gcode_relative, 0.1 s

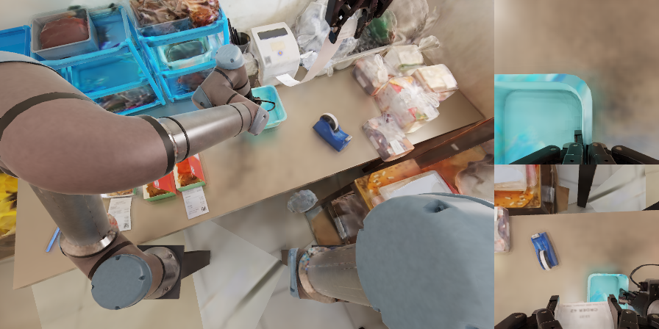R 530 -212 455, 0 1 -100, -29 96 1, 56. L 583 -2 60, 6 -20 -98, -27 94 -21, 4. Camera 81 16 777, 37 -1 -93, 0 -100 2

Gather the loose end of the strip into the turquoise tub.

T1 G91 G1 X-0.3 Y-0.3 Z0.1 A0.0 B0.0 C0.0 S16.7
T2 G91 G1 X6.9 Y-19.0 Z-1.8 A0.0 B0.0 C0.0 S0.0
